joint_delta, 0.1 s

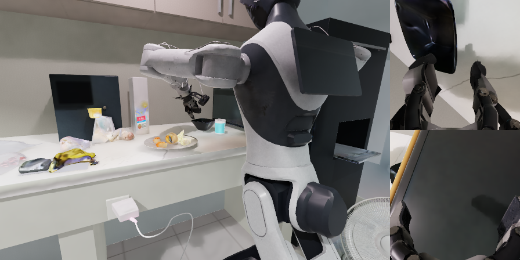R joints -84 17 128 -107 21 14 64, 459 -348 407, 79 20 -58, 25 -97 0, 120. L joints -16 -56 15 -77 104 -45 33, 528 76 110, 15 -50 -85, -43 74 -51, 43. Camera -527 583 279, 88 -42 -22, -43 -90 0

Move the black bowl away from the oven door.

L534467503526499517474493
